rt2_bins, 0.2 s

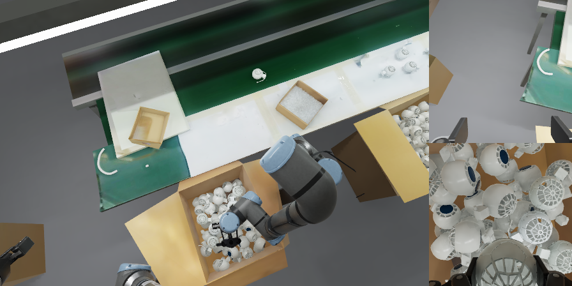R 69 -41 14, 0 0 -100, 42 91 0, 61. L 372 537 544, 49 0 -87, 2 -100 1, 87. Camera 81 22 1379, 26 -18 -95, -57 -82 0

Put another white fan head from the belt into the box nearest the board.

0 123 126 111 128 128 128 194 128 128 128 128 128 128 1
